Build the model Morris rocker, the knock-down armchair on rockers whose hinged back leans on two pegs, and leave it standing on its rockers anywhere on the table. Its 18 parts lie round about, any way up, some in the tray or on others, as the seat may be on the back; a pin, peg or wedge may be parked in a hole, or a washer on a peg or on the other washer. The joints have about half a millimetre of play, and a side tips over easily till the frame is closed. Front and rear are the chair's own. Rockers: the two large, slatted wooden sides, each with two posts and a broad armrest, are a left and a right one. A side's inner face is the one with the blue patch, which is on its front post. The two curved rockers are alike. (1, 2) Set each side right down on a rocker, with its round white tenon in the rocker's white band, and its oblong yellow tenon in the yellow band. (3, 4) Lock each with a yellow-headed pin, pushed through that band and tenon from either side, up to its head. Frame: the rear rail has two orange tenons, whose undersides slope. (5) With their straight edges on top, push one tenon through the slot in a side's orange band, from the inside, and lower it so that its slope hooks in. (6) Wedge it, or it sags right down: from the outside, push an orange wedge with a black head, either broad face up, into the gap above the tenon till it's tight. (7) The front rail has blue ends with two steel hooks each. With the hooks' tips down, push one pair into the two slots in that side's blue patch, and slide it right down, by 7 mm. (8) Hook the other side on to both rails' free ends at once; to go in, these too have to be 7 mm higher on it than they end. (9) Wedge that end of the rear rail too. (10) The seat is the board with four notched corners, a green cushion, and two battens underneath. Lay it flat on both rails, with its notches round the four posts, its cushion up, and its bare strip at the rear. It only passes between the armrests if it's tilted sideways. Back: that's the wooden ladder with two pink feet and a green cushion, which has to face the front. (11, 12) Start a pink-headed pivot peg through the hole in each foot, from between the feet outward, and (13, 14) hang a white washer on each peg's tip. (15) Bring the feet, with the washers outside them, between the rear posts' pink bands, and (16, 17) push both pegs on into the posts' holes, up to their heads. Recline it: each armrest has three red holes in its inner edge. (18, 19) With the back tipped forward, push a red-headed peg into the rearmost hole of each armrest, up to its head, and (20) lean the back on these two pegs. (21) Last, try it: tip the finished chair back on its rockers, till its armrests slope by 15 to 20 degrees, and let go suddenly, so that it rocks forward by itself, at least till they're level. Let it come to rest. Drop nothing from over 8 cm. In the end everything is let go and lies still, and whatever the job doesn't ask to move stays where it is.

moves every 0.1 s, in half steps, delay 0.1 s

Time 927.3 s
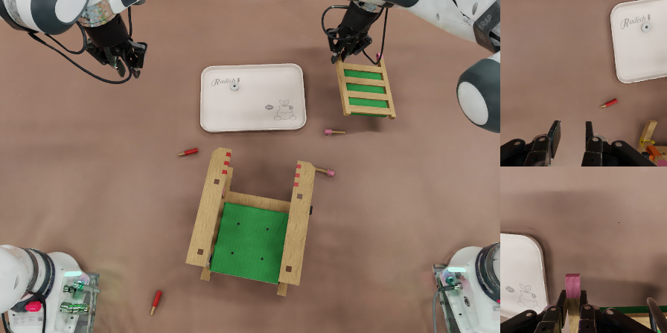C570 R556737414470591472595532504015e602622327 L431693377509599488598489486028e375590281

R480456482498510534490 L602518523482496466500
R478454484496512538490 L608520523482496462500
R480458488498510534490 L598518521484496466500
R482456486498510534490 L602518523482496466500
R480452486498512536490 L608518523482496464500
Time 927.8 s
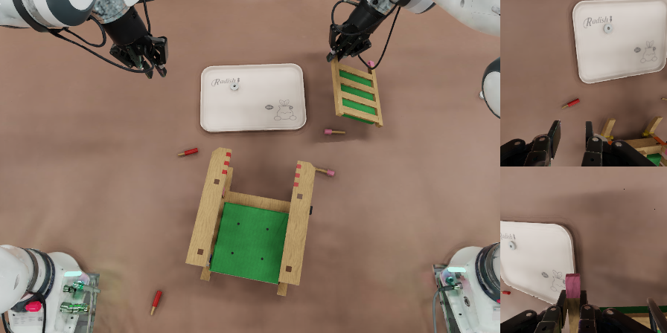C570 R551730410449582473585552497015e608617325 L445696378529594481595469494028e378592288

R480458486498510532490 L600516523484496466500
R480454486496512534490 L606518523484496464500
R478450484496512538490 L614520523484494462500
R482454486496510534490 L602516521486496466500
R482450484496510536490 L604518523484496464500
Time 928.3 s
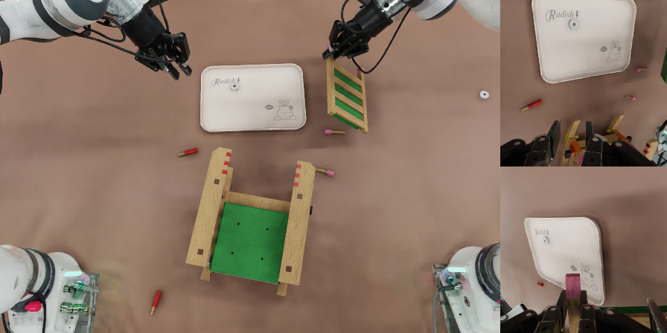C570 R546724407431568476572569491015e613613324 L461698378548584475587451503028e382595295

R480446482494510540490 L610518525484494462500
R482448486494508536490 L598516525486494464500
R482446484494508536490 L602518527486494464500
R480444486496510540490 L606518527484492460500
R482448488496510536490 L596514527486494464500
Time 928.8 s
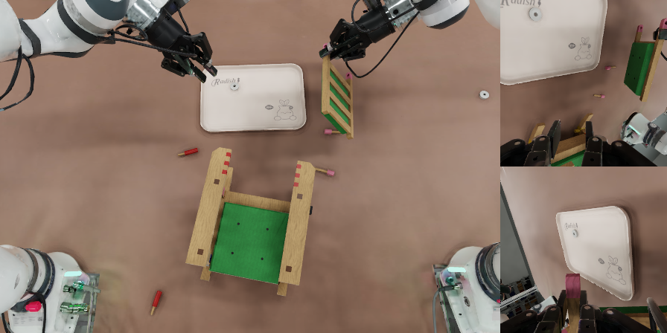C570 R542717403417551478554583486015e617611323 L476700379565570470576436513028e385599303

R482444486496510538490 L600516527486492462500
R480440484494512542490 L606516529486492460500
R484446490496510536490 L590512527488494466500
R484442488496510538490 L584512527490494470500
R480436488494512544490 L578510529490494470500
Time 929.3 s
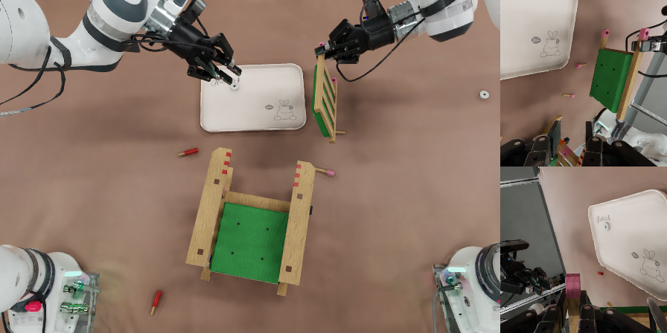C570 R538710400407531483534592481015e620610323 L490703380577555468563425522028e388604311

R476428486494514550490 L562504526494494476500
R476426484494514554490 L544504524496496482500
R478426484494514554490 L532502522498498486500
R478428486494516554490 L524498522500498488500
R478430488494516554490 L524496520500498488500
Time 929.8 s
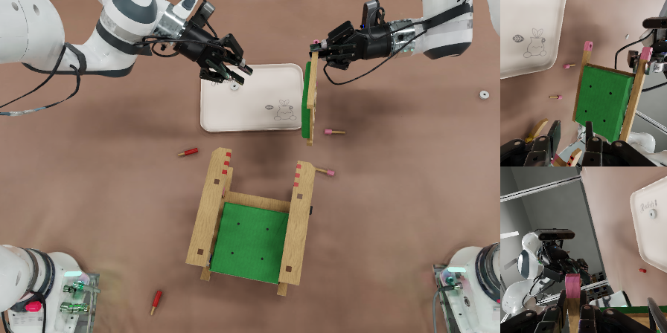C570 R532698394400500490502597476015e622610323 L495704381581550469558422525028e390607315

R476432490494516556490 L524498518500500488500
R478434492494514556490 L520502514500500492500
R480440498494514554490 L514504510
R488456506494512542490 L508502506
R492464510494510536490
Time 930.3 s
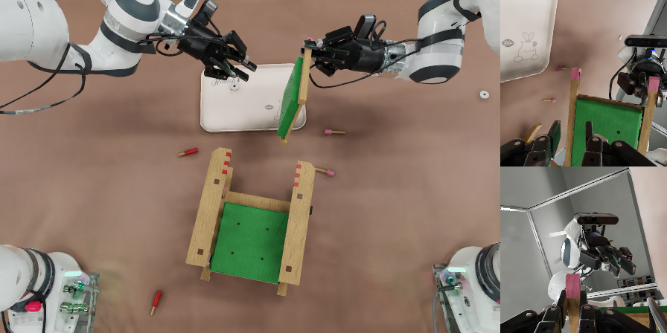C570 R526687389404471499472593474015e622612325 L498704383583546469554420525028e390609317

R496466514496508534490 L498496498
R498466514496508532490 L496494494
R500470516496508528490 L496496494
R502476518496506524490 L496496494
R504478518498506522490 L496496494
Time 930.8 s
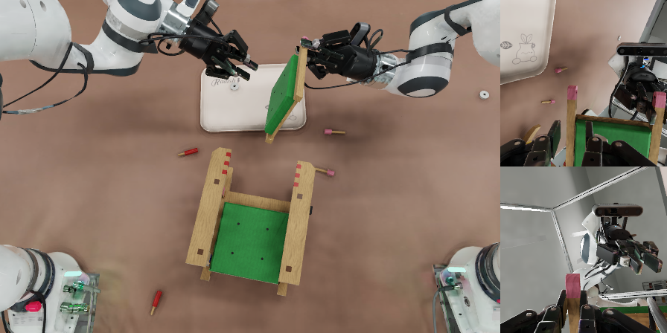C570 R523683387409458503459587474015e622614327 L498704384583546469554419525028e391609317

R504476518498506524490 L496496494
R504476518496508524490 L496496494
R504478518496506524490 L496496496
R506484518496506518490 L496498496
R508488520498504514490 L496498496
